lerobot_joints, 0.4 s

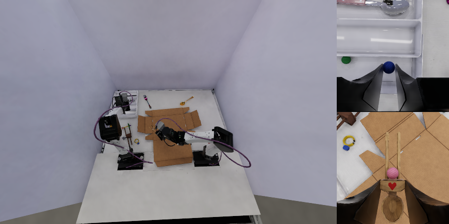R joints 72 86 45 10 18 9, 171 71 126, 55 68 -48, 79 -62 4, 40. L joints 10 102 64 -5 5 5, 451 382 90, 73 6 -68, 7 -100 -1, 20. Camera -167 16 957, 54 -3 -84, -3 -100 1
{"right_j1.pos": 72.1, "right_j2.pos": 86.2, "right_j3.pos": 44.6, "right_j4.pos": 10.4, "right_j5.pos": 18.4, "right_j6.pos": 8.6, "right_grip.pos": 43, "left_j1.pos": 10.3, "left_j2.pos": 102.2, "left_j3.pos": 63.5, "left_j4.pos": -4.6, "left_j5.pos": 4.8, "left_j6.pos": 5.0, "left_grip.pos": 22}

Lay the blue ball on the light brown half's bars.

{"right_j1.pos": 72.1, "right_j2.pos": 86.2, "right_j3.pos": 44.6, "right_j4.pos": 10.4, "right_j5.pos": 18.4, "right_j6.pos": 8.6, "right_grip.pos": 0, "left_j1.pos": 2.2, "left_j2.pos": 92.8, "left_j3.pos": 62.8, "left_j4.pos": -20.5, "left_j5.pos": -4.0, "left_j6.pos": -3.6, "left_grip.pos": 0}
